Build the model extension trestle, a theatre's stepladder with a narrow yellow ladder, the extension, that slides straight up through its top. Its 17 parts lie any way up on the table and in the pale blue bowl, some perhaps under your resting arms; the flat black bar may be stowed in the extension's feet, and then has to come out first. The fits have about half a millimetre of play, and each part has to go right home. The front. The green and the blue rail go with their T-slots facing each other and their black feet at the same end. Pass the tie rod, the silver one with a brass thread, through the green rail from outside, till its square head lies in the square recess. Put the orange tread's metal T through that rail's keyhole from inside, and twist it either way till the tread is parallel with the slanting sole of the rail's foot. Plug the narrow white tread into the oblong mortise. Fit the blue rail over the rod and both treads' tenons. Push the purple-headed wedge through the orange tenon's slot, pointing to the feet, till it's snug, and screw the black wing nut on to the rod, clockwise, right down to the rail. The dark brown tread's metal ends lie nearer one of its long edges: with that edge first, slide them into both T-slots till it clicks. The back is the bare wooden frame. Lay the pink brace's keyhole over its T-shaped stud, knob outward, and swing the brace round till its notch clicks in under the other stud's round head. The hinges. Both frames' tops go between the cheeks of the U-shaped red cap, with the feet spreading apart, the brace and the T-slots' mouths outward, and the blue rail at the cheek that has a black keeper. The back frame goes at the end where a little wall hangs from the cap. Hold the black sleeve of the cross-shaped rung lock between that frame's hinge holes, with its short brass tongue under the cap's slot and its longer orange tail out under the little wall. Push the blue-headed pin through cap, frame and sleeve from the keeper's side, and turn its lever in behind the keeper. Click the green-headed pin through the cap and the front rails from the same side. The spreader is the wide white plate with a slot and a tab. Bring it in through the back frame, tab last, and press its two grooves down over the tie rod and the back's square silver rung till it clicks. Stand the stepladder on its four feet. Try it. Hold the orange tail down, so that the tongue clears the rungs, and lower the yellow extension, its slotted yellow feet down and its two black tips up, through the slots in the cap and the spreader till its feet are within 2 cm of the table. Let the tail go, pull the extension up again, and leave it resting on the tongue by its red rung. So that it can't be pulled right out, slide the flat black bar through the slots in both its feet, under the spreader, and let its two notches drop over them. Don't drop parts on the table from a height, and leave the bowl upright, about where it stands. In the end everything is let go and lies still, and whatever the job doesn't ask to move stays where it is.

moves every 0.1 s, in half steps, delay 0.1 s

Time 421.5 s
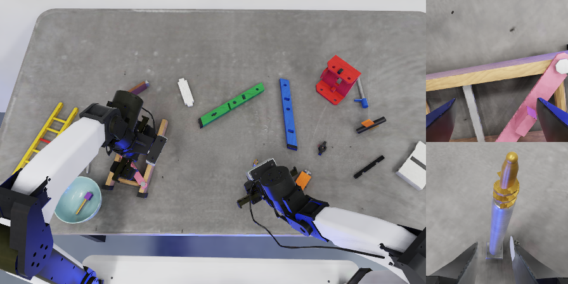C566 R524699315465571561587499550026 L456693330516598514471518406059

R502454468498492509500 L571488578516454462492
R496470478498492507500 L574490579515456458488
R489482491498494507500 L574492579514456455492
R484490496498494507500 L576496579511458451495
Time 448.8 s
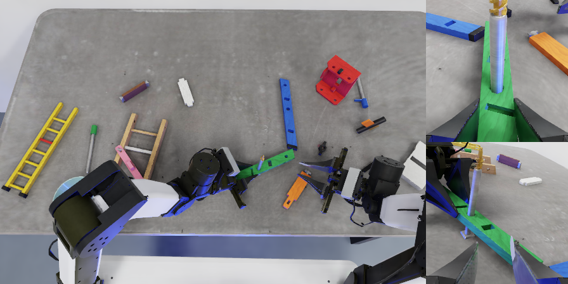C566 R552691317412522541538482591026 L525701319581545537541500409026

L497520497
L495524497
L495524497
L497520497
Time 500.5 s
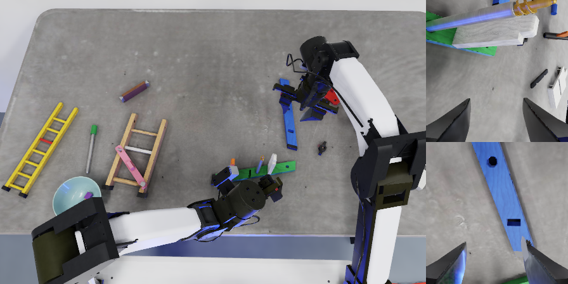C566 R550690355487599499596512473044 L536688305565558550557420518041

R513532525504448476500
R512544520500456479500
R508530512501474487500
R505514509501486496500
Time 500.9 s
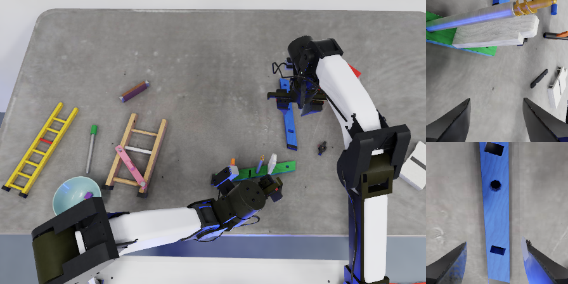C566 R552696358500600497600500500044 L536688305565558550557420518041

R502500506
R501500504
hold
R501502504
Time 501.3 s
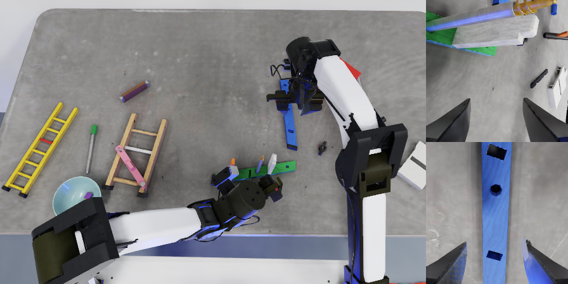C566 R552696358500600498600500501044 L536688305565558550557420518041

R501502504
hold
hold
hold
hold
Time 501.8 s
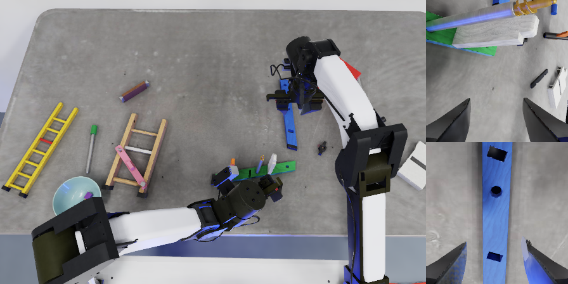C566 R552696359500600498600500502044 L536688305565558550557420518041

hold
hold
R502518501
R502534501502502499500
R501530502
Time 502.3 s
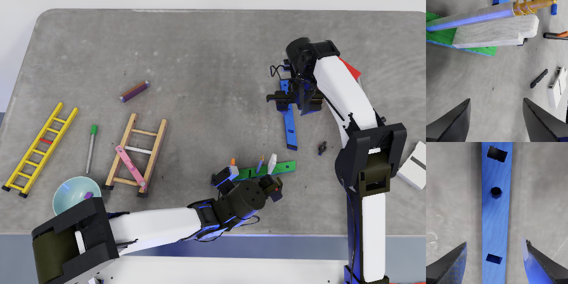C566 R552700358500600497600500502044 L536688305565558550557420518041

R500524506
R500518506
R499520502
R501518502
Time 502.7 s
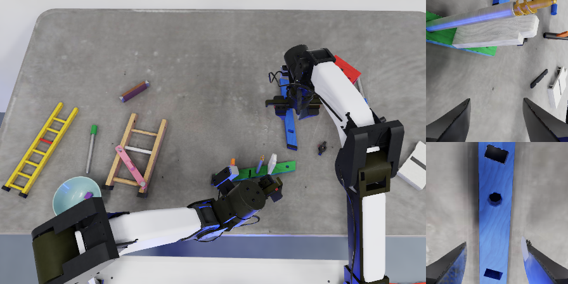C566 R552704359500600498600500502044 L536688305565558550557420518041

R499514504
R501514504
R501516502
R500518500
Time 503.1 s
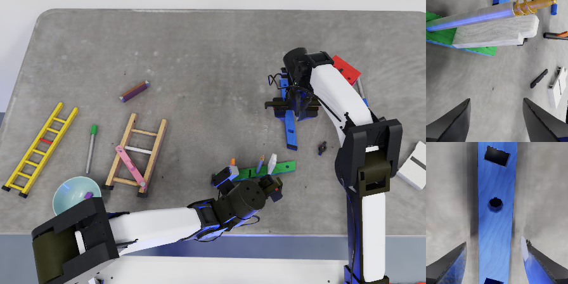C566 R552707359500600499600500502044 L536688305565558550557420518041

R500512500
R501506502
hold
R500502500502500499460
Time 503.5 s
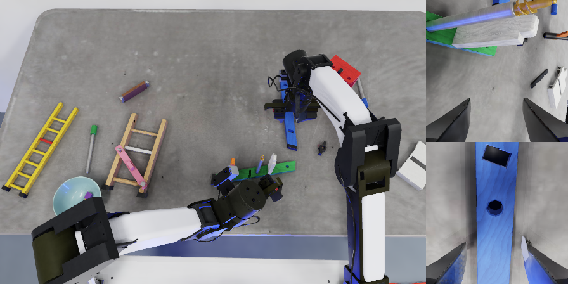C566 R552708359500600499600500502044 L536688305565558550557420518041

R501502502502500499460
R496502501501500502470
R496502501501500502476
R496500501501500502476
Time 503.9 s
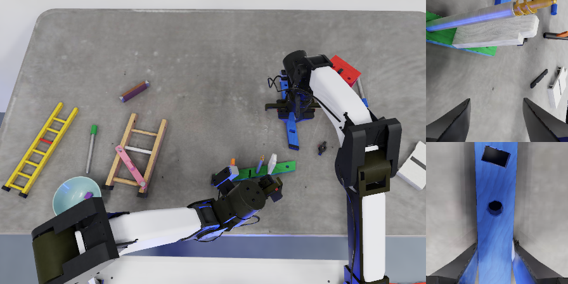C566 R553708359501600499600499502026 L536688305565558550557420518041

R496500499501500502476
R496502499
R496502501
R496502501
R496502501
R496500501
R496502501
R496502501
R496502499
R496502499
R496502501
R494502502
R496502499
R496502499
R496502501
R496502501
R496502501
R496502501
R496502499
R496500501
R496500501
R496502499
R496502499
R496500501
R496500501
R496502499
R496478499 L455488488
R496456499 L412474475
R492422492500506500490 L388464469
R489400484500510500490 L387466467
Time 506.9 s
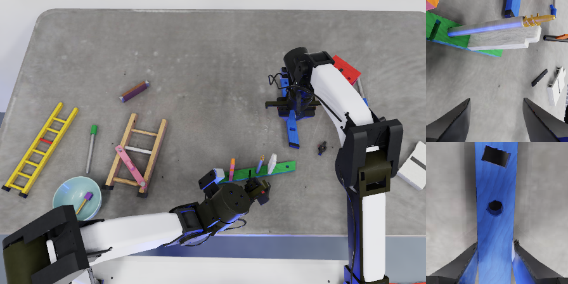C566 R552702359500600499600500501026 L523683301565556551556419518041

R478388467500522500490 L391476466
R472388452498530501490 L398478468497502505500
R460396438496544499490 L420488472499502504500
R454406432498554499490 L438496478502502506500
